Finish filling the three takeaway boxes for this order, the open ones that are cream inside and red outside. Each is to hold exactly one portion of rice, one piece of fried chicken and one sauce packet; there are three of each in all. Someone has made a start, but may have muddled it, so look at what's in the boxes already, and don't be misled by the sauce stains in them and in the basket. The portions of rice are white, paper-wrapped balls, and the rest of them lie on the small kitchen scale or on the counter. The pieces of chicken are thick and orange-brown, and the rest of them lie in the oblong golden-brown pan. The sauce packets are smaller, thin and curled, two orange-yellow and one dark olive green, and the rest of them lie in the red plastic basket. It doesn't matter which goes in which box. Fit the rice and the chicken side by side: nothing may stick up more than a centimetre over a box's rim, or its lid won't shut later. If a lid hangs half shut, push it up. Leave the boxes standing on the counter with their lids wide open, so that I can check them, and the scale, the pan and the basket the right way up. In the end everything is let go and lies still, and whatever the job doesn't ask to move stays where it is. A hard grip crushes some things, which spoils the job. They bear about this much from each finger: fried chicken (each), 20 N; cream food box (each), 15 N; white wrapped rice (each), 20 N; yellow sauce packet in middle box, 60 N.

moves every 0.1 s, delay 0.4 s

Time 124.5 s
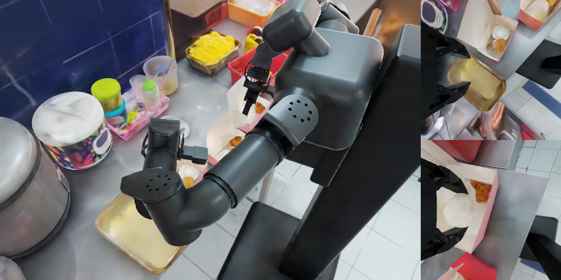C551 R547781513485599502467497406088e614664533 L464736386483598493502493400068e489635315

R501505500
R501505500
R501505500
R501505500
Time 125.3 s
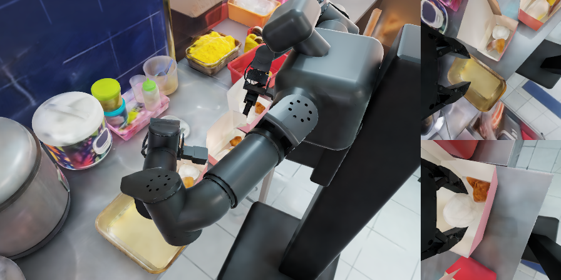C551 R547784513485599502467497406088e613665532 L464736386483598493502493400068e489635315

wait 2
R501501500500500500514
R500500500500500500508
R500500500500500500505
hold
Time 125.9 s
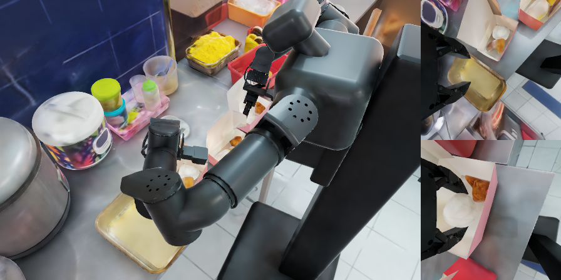C551 R547785513485599502467497406088e613666532 L464736386483598493502493400068e489635315

hold
hold
hold
R500494501
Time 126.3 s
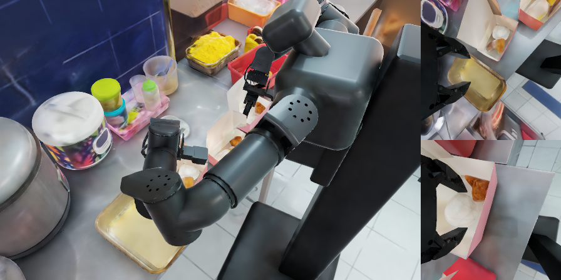C551 R547785513485599502467497406096e613666532 L464736386483598493502493400068e489635315

R500488501
R499484502
R498485502
R499485501
R500485500
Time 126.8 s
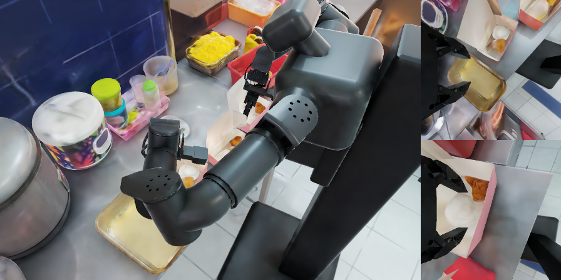C551 R547783513485599502467496406096e613665533 L464736386483598493502493400068e489635315

R500484501
R500484501
R499489501
R503491499
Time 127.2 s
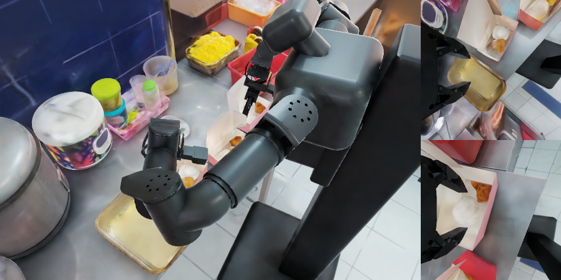C551 R547777513485599502467497406096e615661534 L464736386483598493502493400068e489635315

R507490498
R508488497
R509488497
R509489496
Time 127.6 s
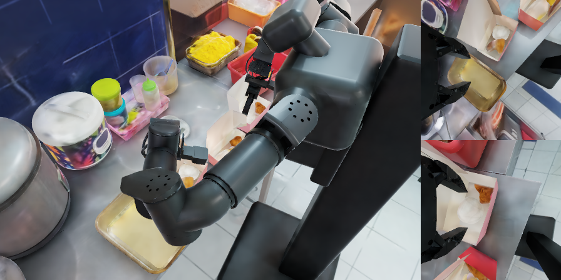C551 R548773513485599502467497406095e617658535 L464736386483598493502493400068e489635315

R507492498
R506494497
R506495498
R507496497
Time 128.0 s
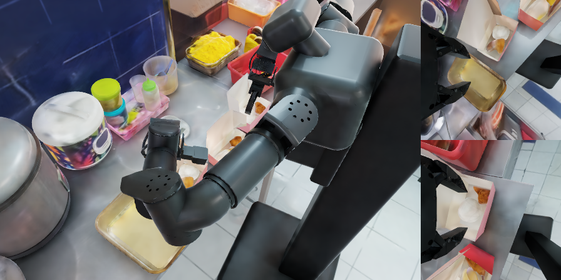C551 R552768512485599502467497406095e619654535 L464736386483598493502493400068e489635315

R506497497
R506498496
R506498497
R506498498
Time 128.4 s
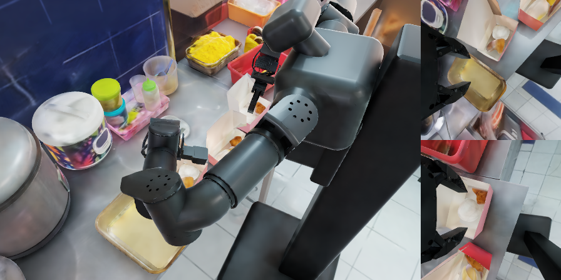C551 R554766511484599502467497406095e621651535 L464736386483598493502493400068e489635315

R505498498
R505498498
R505498498
R504498498
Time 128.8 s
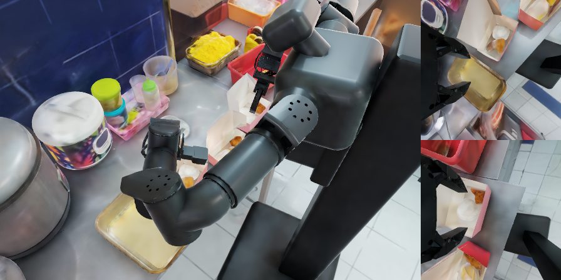C551 R556765510484599502467497406095e623649535 L464736386483598493502493400068e489635315

R504499497
R504499497
R504498497
R504498498
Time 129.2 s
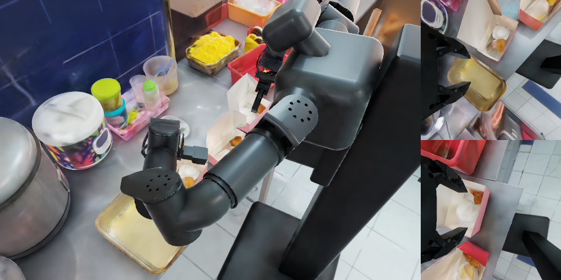C551 R557764510484599502467497406095e624648535 L464736386483598493502493400068e489635315

R504498498
R504499497
R504499497
R504499498
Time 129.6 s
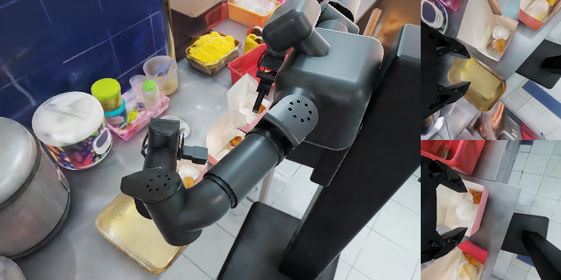C551 R558763509484599502467497406095e624646535 L464736386483598493502493400068e489635315

R502499499
hold
hold
hold
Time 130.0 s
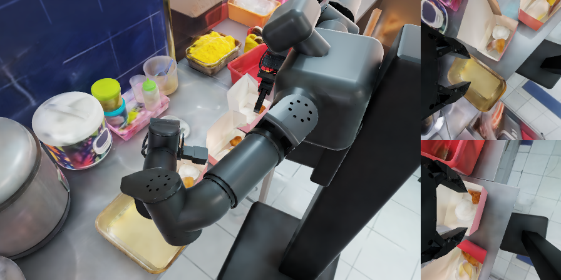C551 R560763508484599502467497406095e625645535 L464736386483598493502493400068e489635315

R507499510501499499500e503494500
R526495540505497497500e511474499
R548486578511493494500e515449497
R562472601515487490500e508431495
R566460598515483484500e493426494
R554457580513483483500e482437494
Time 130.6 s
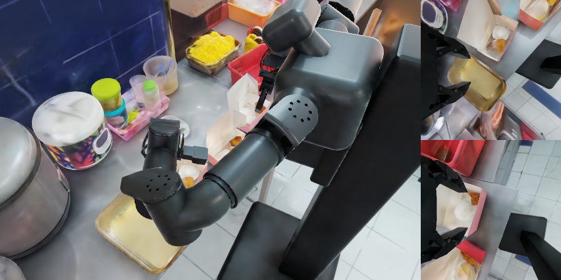C551 R564762514486599503469499405095e626638534 L464736386483598493502493400068e489635315

R531467551508488488500e482460496
R513486520503495494500e490484498
R503497505
hold
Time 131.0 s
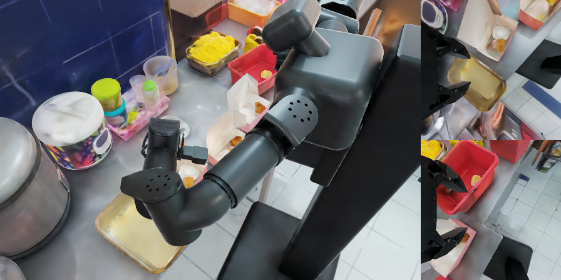C551 R587748551500598521493521403095e627617533 L464736386483598493502493400068e489635315

hold
hold
R498501504e501503501
R493505511500500502500e504508502
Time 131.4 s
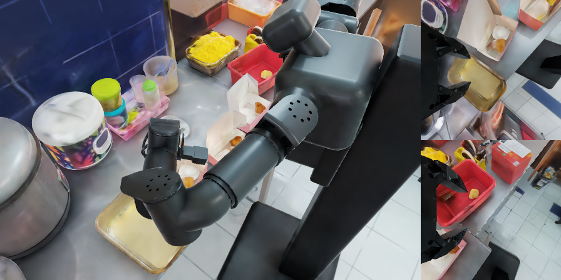C551 R590744556504597524498524403095e624610532 L464736386483598493502493400068e489635315

R486510520498500506500e507516502
R482514529498500508500e510522503
R481516535498499508500e510530504
R481519537496498507500e508536504
R483521538496497506500e504540505
